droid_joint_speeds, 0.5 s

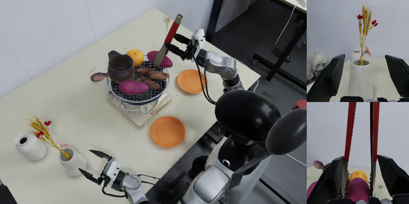R joints -62 -41 -10 -19 59 53 -16, 403 -130 358, 93 31 20, 32 -95 -1, 48. L joints -11 65 -24 1 -48 -41 44, 331 330 180, 88 37 31, 39 -92 0, 62. Camera 14 347 908, 38 -39 -84, -70 -71 1

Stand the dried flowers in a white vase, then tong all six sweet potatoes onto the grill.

[0.07, 0.28, 0.35, 0.16, -0.50, -0.33, -0.37, 0.58, 0.00, 0.00, 0.00, 0.00, 0.00, 0.00, 0.00, 0.24]
